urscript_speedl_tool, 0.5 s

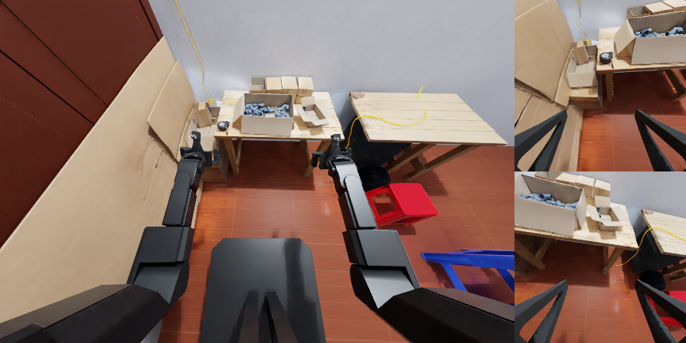R 304 512 386, 10 54 84, 98 -18 0, 99. L -234 507 394, -6 54 84, 99 12 0, 99. Base. Camera 670, 0 87 50, 100 0 0

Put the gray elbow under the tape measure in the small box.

speedl(in_tool([0.000, 0.000, 0.000, 0.00, 0.00, 0.00]), a=5) # right
rq_move(3) # right
speedl(in_tool([0.000, 0.000, 0.000, 0.00, 0.00, 0.00]), a=5) # left
rq_move(2) # left
set_base([0.049, 0.002, 0.000])
